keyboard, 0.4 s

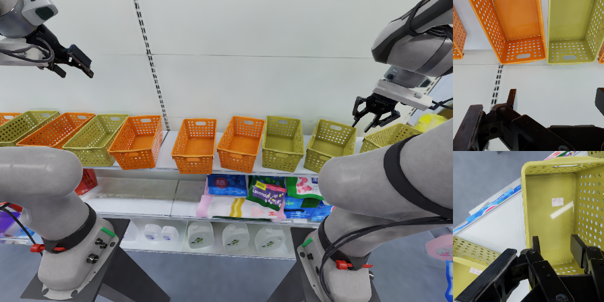R 490 395 564, -17 98 4, -83 -16 53, 40. L -469 227 600, 3 87 49, -100 1 5, 88. Camera 622, 0 68 74, 100 0 0

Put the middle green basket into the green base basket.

R> d24 f37 w15 x1
